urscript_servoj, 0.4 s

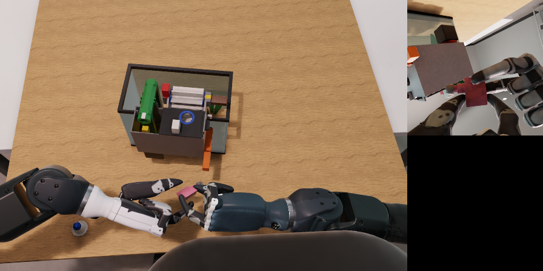R joints -50 -41 62 -32 -96 -5 -9, 329 50 234, 69 68 -24, -62 73 29, 25, tips 11 95 174, 12 139 182, -3 97 122, -22 100 124, -41 101 123. L joints -56 60 -60 -22 135 3 53, 331 57 221, 50 -86 -9, -78 -39 -49, 37, tips -10 92 176, -10 146 186, 4 98 123, 23 100 124, 41 103 123. Camera 109 34 886, 45 -2 -89, -5 -100 0
servoj([-0.8665, -0.7081, 1.0806, -0.5516, -1.6741, -0.0934, -0.1504]) # right
rq_move(189) # right
set_thumb([0.011, 0.095, 0.174]) # right
set_index([0.012, 0.139, 0.182]) # right
set_middle([-0.003, 0.097, 0.122]) # right
set_ring([-0.022, 0.100, 0.124]) # right
set_little([-0.041, 0.101, 0.123]) # right
servoj([-0.9845, 1.0403, -1.0545, -0.3903, 2.3593, 0.0549, 0.9215]) # left
rq_move(157) # left
set_thumb([-0.010, 0.092, 0.176]) # left
set_index([-0.010, 0.146, 0.186]) # left
set_middle([0.004, 0.098, 0.123]) # left
set_ring([0.023, 0.100, 0.124]) # left
set_little([0.041, 0.103, 0.123]) # left

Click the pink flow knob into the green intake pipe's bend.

servoj([-0.8673, -0.7068, 1.0817, -0.5520, -1.6737, -0.0916, -0.1481]) # right
rq_move(255) # right
servoj([-0.9898, 1.0363, -1.0576, -0.3845, 2.3619, 0.0537, 0.9297]) # left
rq_move(255) # left
set_thumb([-0.010, 0.100, 0.174]) # left
set_index([-0.010, 0.136, 0.185]) # left
